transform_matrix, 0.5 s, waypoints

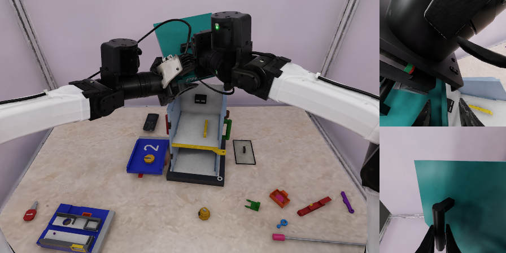R 441 -13 418, 94 31 -11, -8 -10 -99, 14. L 378 2 356, 47 -87 -14, -73 -29 -62, 37. Camera -174 19 664, 76 -2 -65, -2 -100 0
right matrix: 0.322 -0.080 0.943 0.441 -0.944 -0.105 0.314 -0.013 0.074 -0.991 -0.109 0.418; gripper: 0.014
left matrix: -0.504 -0.726 0.468 0.378 -0.394 -0.289 -0.872 0.002 0.768 -0.624 -0.141 0.356; gripper: 0.037

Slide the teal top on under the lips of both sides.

right gripper: 0.000
left matrix: -0.506 -0.724 0.468 0.378 -0.392 -0.290 -0.873 0.002 0.768 -0.626 -0.137 0.357; gripper: 0.000
